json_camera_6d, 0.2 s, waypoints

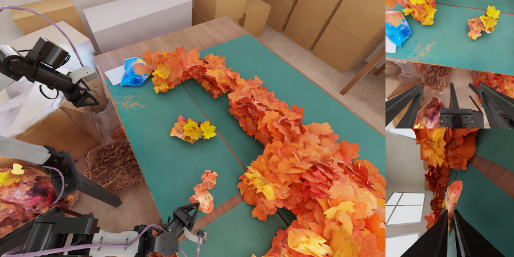R 14 289 665, 68 -45 58, -3 77 63, 9. L -397 -129 700, 39 24 89, 60 66 -44, 90. Camera 838, 0 -54 -84
{"right": {"position": [0.014, 0.289, 0.665], "rotation": [0.732, 0.450, -0.511, -0.033, 0.773, 0.633], "gripper": 0.009}, "left": {"position": [-0.397, -0.129, 0.700], "rotation": [0.695, -0.710, -0.114, 0.605, 0.663, -0.442], "gripper": 0.090}}

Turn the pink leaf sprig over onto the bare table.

{"right": {"position": [0.018, 0.286, 0.648], "rotation": [0.708, 0.432, -0.559, 0.014, 0.782, 0.623], "gripper": 0.004}, "left": {"position": [-0.397, -0.129, 0.700], "rotation": [0.695, -0.710, -0.114, 0.605, 0.663, -0.442], "gripper": 0.090}}
